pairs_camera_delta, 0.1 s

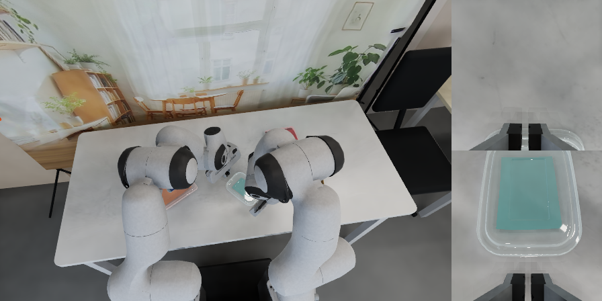R 169 225 1227, -18 39 90, 67 -63 40, 5. L 5 112 1303, 21 69 70, 67 -62 41, 5. Camera 1182, -2 -55 -83

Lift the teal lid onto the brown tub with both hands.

R: position x=+0 y=+6 z=+13 rotation rx=+0.0 ry=+0.1 rz=-0.5 grip=+3 | L: position x=+6 y=+3 z=+18 rotation rx=+0.8 ry=-0.1 rz=+0.0 grip=+1
